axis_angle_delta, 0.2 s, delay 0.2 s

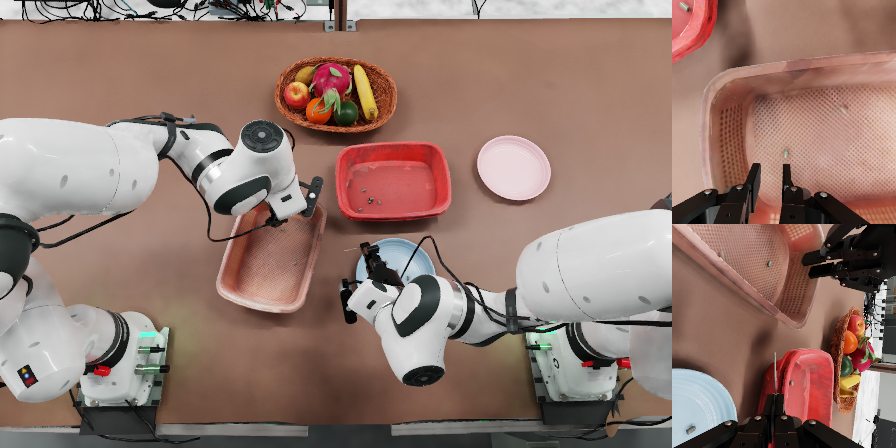R 190 -46 136, 79 21 -58, 55 15 82, 4. L 294 147 97, -1 0 -100, -94 34 1, 22. Camera -89 23 1049, 35 0 -94, -1 -100 0

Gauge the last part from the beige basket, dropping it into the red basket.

right position: 0.0 0.0 0.0; gripper: 0.0
left position: -0.7 2.0 -3.3; rotation: -0.08 -0.21 -0.97 3.6; gripper: 2.2
